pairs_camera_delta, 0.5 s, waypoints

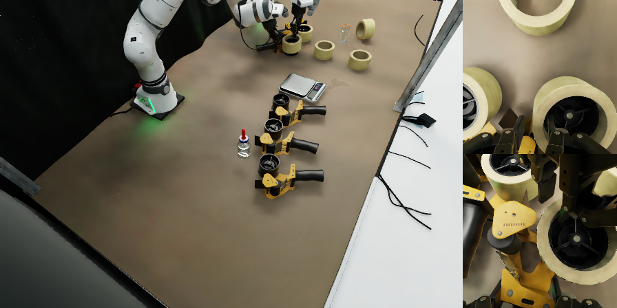R 260 -648 1480, 44 39 81, 40 72 -57, 59. L 360 -677 1455, 6 60 80, -45 73 -52, 32. Camera 867, -6 -60 -80

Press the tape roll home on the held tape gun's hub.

R: position x=+0 y=+0 z=+0 rotation rx=+0.0 ry=+0.0 rz=+0.1 grip=-40 | L: position x=-13 y=+7 z=-27 rotation rx=+2.7 ry=-3.8 rz=+2.6 grip=+42
